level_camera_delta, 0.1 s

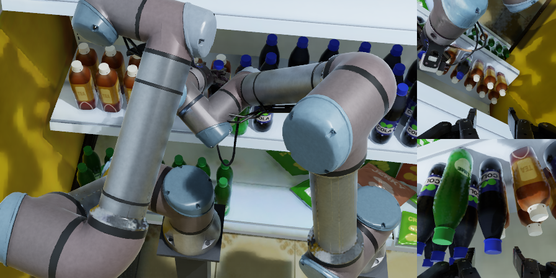R 13 1054 970, 33 56 76, -92 0 40, 54. L -190 755 846, -22 88 43, -89 0 -47, 45. Camera 1792, 0 82 57, 100 0 0

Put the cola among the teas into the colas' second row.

R503508509500500500499 L500500500500500500501
